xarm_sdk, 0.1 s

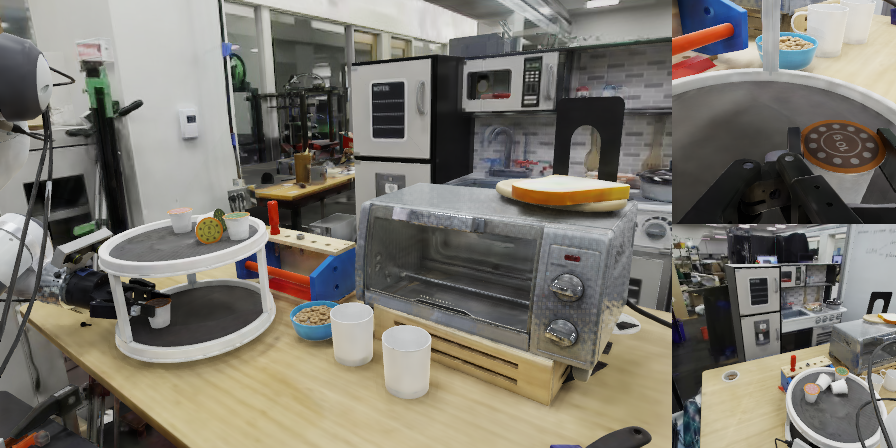R 437 290 67, 37 -91 -19, -92 -39 4, 50. Camera -31 -427 433, 81 52 -28, 53 -85 -5
arm.set_servo_cartesian([436.6, 289.9, 66.7, 168.9, -78.6, -56.4])
arm.set_gripper_position(478)

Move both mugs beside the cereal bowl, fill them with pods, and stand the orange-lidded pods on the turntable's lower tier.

arm.set_servo_cartesian([439.3, 289.7, 65.8, 180.1, -78.6, -66.4])
arm.set_gripper_position(298)
